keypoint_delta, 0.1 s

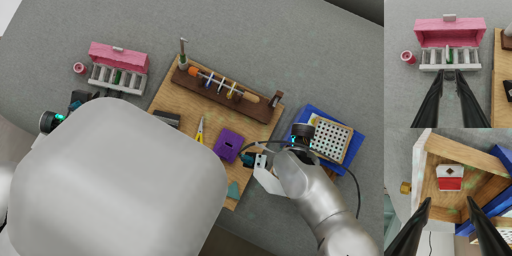R 205 943 65, 25 97 -2, 18 -3 98, 40. L -180 924 211, 24 53 81, 97 -5 -25, 15. Camera 1007, 0 99 16, 100 0 0

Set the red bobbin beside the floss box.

R502507499499501497501500506 L500500500505500499496500501
